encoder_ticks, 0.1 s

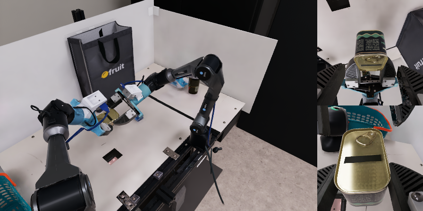R joints 10 83 -43 -93 -61 40, 266 -17 195, 18 93 -33, 95 -8 31, 53. L joints -27 76 -68 -36 58 87, 255 35 232, 21 -66 -72, 94 -7 34, 80. Camera -284 332 804, 49 -57 -66, -76 -65 0
2164,2994,1563,989,1359,2501,53,1743,2918,1278,1641,2710,3043,80

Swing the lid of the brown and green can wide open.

2164,2994,1563,989,1359,2500,12,1743,2928,1271,1642,2717,3045,80
